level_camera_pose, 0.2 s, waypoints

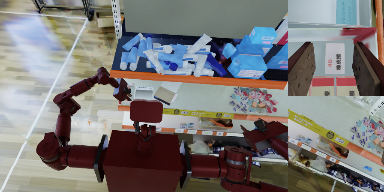R 501 692 313, 5 64 76, 90 -36 25, 74. L -81 982 640, 52 85 -7, -5 -4 -100, 28. Camera 1029, 2 83 55, 100 -2 0
R625673328505564576590464525074 L480746410552585493495496400028

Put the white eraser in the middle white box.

R625673328504564577590464525074 L480746410552585493494495400027
